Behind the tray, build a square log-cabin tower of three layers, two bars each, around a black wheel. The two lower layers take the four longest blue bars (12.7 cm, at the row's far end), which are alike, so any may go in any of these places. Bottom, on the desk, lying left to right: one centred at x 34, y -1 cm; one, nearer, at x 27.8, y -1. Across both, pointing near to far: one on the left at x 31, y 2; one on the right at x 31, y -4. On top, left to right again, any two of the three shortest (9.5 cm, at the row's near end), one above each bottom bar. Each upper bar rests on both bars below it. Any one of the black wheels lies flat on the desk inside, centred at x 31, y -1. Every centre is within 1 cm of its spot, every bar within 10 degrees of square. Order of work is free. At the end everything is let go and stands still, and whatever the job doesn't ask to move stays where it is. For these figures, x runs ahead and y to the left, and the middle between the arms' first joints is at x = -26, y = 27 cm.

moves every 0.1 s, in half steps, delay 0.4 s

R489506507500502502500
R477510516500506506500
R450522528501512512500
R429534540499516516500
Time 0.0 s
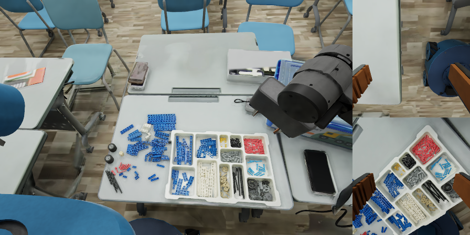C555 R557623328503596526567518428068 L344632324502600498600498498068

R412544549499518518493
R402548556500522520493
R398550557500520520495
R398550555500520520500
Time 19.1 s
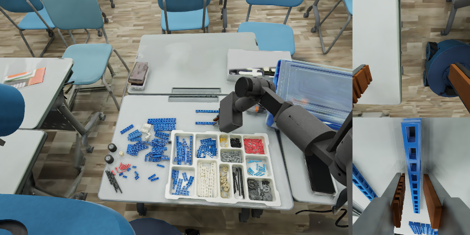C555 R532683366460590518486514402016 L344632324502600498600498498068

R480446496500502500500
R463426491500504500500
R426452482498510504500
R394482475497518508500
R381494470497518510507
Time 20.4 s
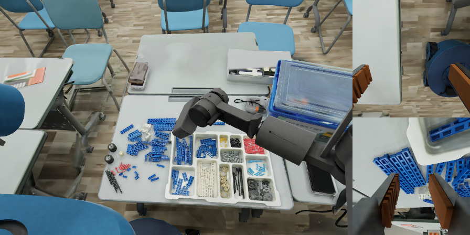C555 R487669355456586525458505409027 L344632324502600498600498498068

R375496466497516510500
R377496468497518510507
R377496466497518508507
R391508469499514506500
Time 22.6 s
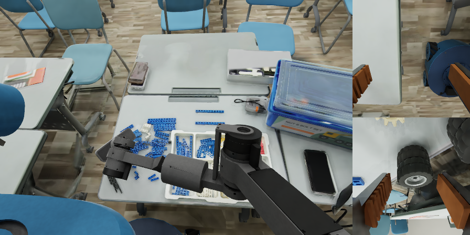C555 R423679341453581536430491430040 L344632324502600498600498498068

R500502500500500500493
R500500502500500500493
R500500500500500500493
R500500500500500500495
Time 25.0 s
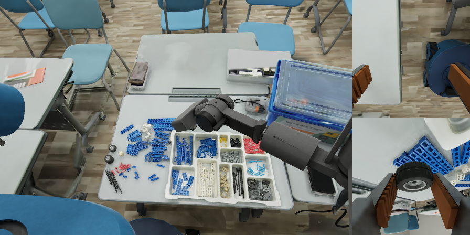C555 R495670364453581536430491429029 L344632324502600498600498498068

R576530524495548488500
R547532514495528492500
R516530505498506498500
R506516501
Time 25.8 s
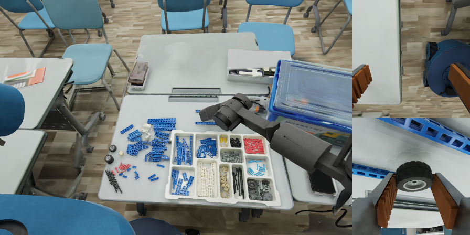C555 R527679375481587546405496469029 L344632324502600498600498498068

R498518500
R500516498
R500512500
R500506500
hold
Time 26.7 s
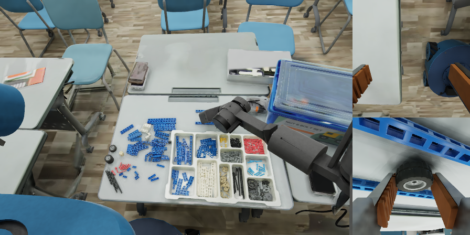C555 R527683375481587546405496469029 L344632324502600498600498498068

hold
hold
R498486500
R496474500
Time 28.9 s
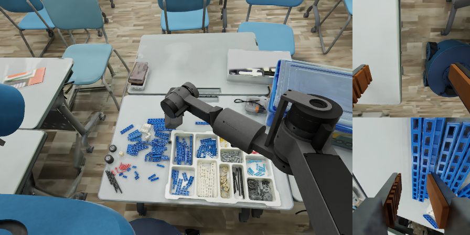C555 R479675372467589531497532405022 L344632324502600498600498498068

R497504512
R496510524
R492518525
R492524521
R497518512
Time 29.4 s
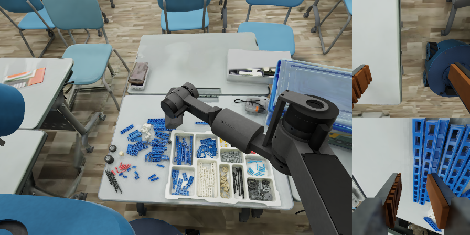C555 R480676373467589532498533406022 L344632324502600498600498498068

R496510500
R512506501498500500500
R526502504496498500500
R540502501494500500500
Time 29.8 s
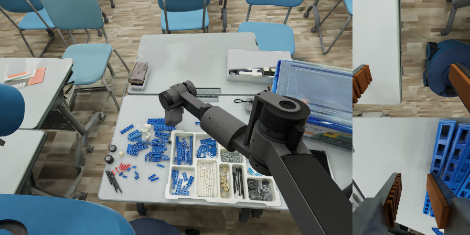C555 R479680378467589532498533406022 L344632324502600498600498498068

R554502500494502500500
R558502501494500500500
R558502501494500500500
R546500500
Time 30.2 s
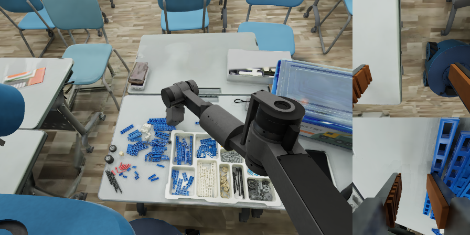C555 R481681378466589530498531405022 L344632324502600498600498498068

R540502501496500498500
R520492498496502500500
R502480496
R499490488490512505500
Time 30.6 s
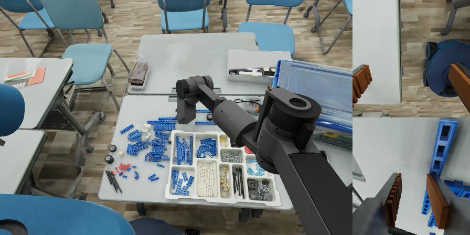C555 R492681379465590527498528404021 L344632324502600498600498498068

R492498481483522509500
R493500483485520509500
R493500487491514507500
R497500492496508502500
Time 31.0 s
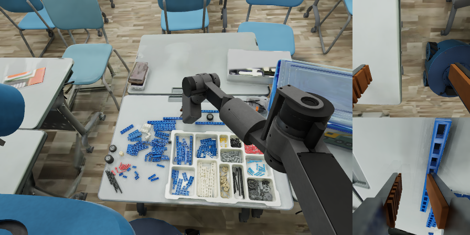C555 R497680377466591524495524403021 L344632324502600498600498498068

hold
hold
hold
hold
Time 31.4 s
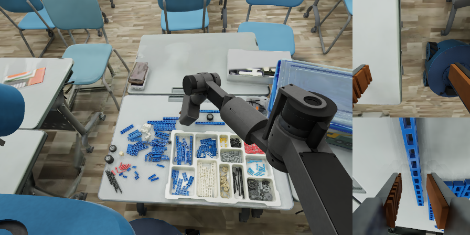C555 R495680374463591520481514403021 L344632324502600498600498498068

R500510502
R500522504498498498500
R500520500
R498512498
R498506500500500500495
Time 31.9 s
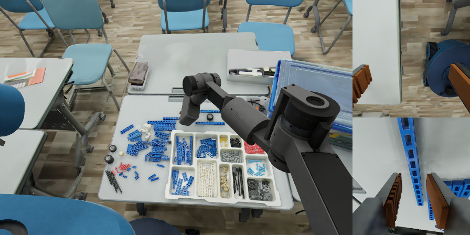C555 R496680374464591520481514403021 L344632324502600498600498498068

R498502500500500500495
R498500500502500500493
R500500500500500500493
R502500500500498500495
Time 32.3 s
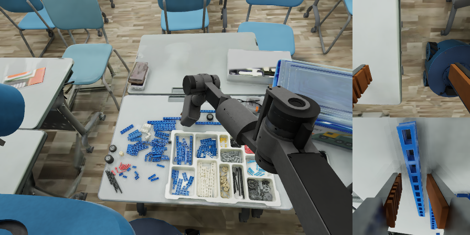C555 R496683374464591519481513403020 L344632324502600498600498498068

R498500498500500500495
R498500498500500500495
R502500500500500500495
R500502500500500500495
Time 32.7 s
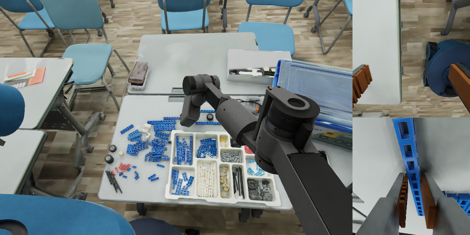C555 R496683375464591520481514403010 L344632324502600498600498498068

R498500500500500500495
R500500500500500500506
hold
hold
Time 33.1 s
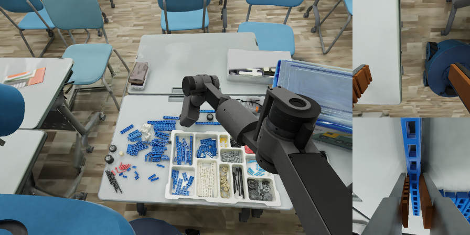C555 R495683374464591520481513403008 L344632324502600498600498498068

R500486500
R500474502
R524466500500516500500
R544462494500532500500
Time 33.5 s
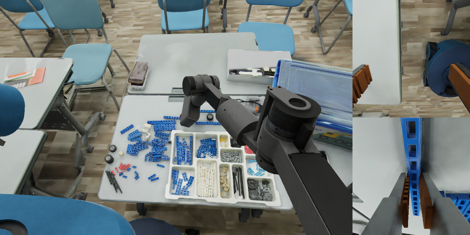C555 R496684374464591520481513403008 L344632324502600498600498498068

R564480495502550498500
R564496495502566498500
R566502495502568498500
R566500495500568498500
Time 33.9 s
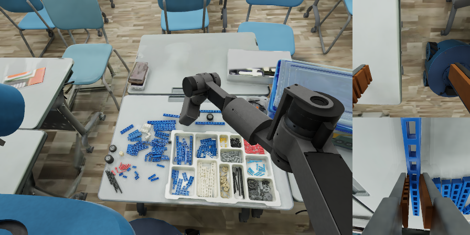C555 R497678373465591522472512405008 L344632324502600498600498498068

R562500493500568498500
R562500493502568498500
R562502493500566498500
R559502491500568498500
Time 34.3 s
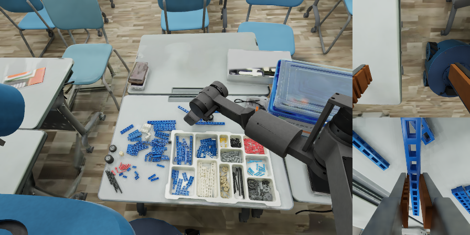C555 R510676373481591536429513430008 L344632324502600498600498498068

R553500492500564500500
R549502492500558500500
R536512495500534498500
R520522496500510498500
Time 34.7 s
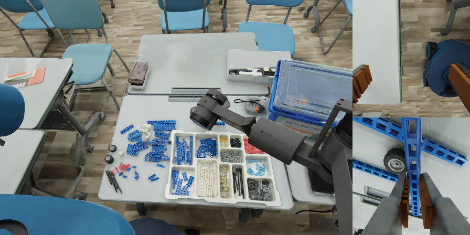C555 R524676371503592540403513478008 L344632324502600498600498498068

R510514497
R504504500
hold
hold
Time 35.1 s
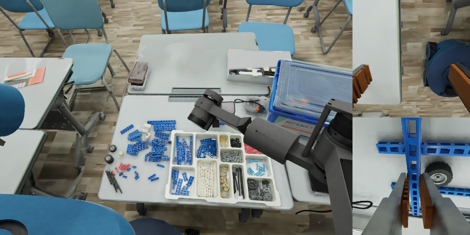C555 R533678369517592537402514512008 L344632324502600498600498498068

hold
R500506500
R500510500
R500510500
R498508500
R498504500500500500514
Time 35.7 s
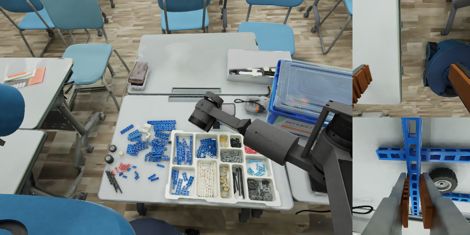C555 R534679369517591536402514512008 L344632324502600498600498498068

R500500498500500500508
hold
hold
hold
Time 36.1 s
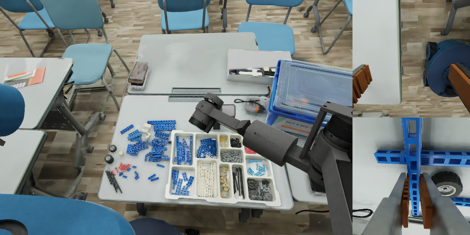C555 R534681369518591536402514513012 L344632324502600498600498498068

hold
R498488500
R496478500
R472470502500486500500
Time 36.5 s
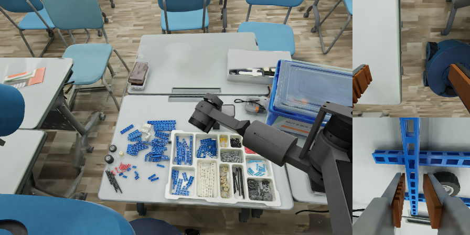C555 R534681369517591537402514512016 L344632324502600498600498498068

R450468502500472498500
R438480501502452496500
R430492500503438494500
R430496500503436494500
R432498502501436494500
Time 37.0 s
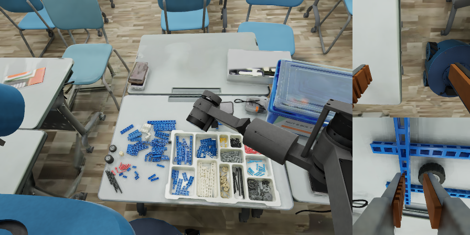C555 R530676369515591538401514505016 L344632324502600498600498498068

R430498500502436496500
R430496500504436496500
R430496500504436496500
R430498498502436496500
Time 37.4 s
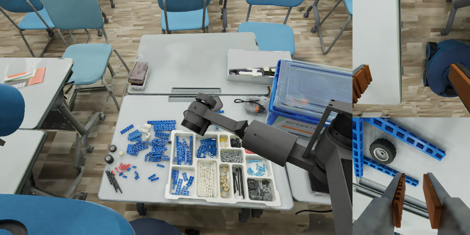C555 R515674370501590543411520460016 L344632324502600498600498498068

R428496498502436496504
R426496498502436496500
R432498500501440494500
R432496498502444496500
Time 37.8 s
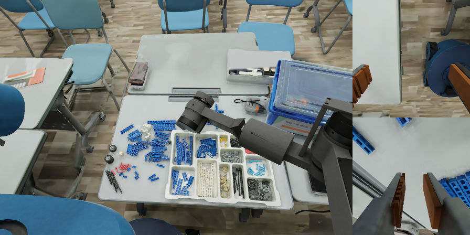C555 R500674369482590540443524422016 L344632324502600498600498498068

R447506494500466498500
R463518495500490500500
R482518498
R494512502
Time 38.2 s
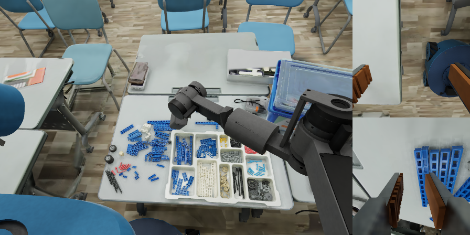C555 R485673370469590530488527405019 L344632324502600498600498498068

R498506502
hold
hold
hold
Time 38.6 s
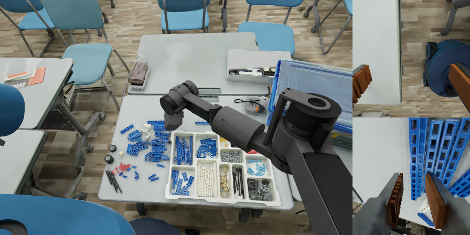C555 R479676369466590527498527404019 L344632324502600498600498498068

R499506512
R496512524
R492518523
R490524519
R497520512
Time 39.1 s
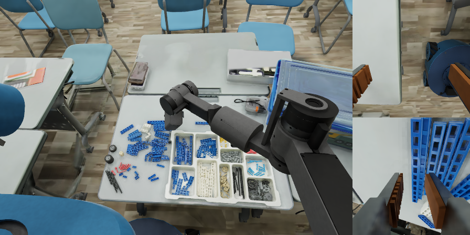C555 R479676370467590527498528404019 L344632324502600498600498498068

R498512502
R510504501
R524502504498500500500
R542502501494500500500
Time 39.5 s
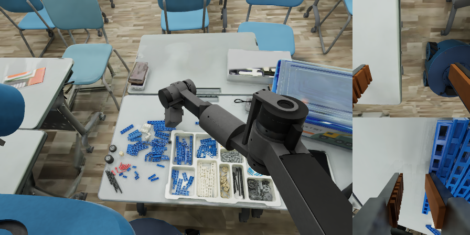C555 R478681375467590527498528404019 L344632324502600498600498498068

R552500500
R558502501496500498500
R558502499496500498500
R544502500496500500500
